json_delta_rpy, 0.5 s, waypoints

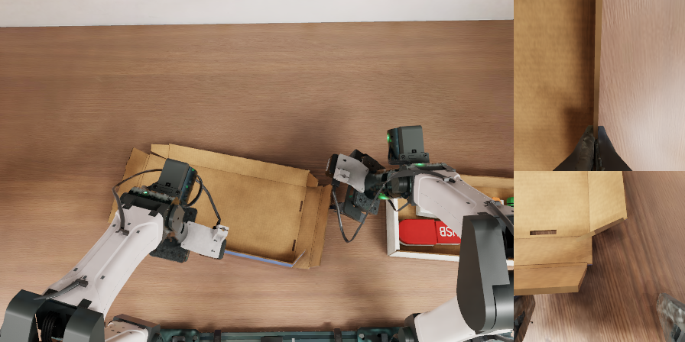R 314 -135 29, 20 59 -78, 96 -29 2, 90. L 202 192 36, 0 0 -100, -98 22 0, 3. Camera 33 30 886, 35 1 -94, -1 -100 -1

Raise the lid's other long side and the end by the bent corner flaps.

{"right": {"position": {"x": -3.1, "y": 4.7, "z": -6.5}, "rotation": {"roll": 1.3, "pitch": 1.6, "yaw": 0.6}}, "left": {"position": {"x": -4.5, "y": 2.2, "z": -7.0}, "rotation": {"roll": 0.7, "pitch": 0.9, "yaw": 0.2}, "grip": 0.00}}
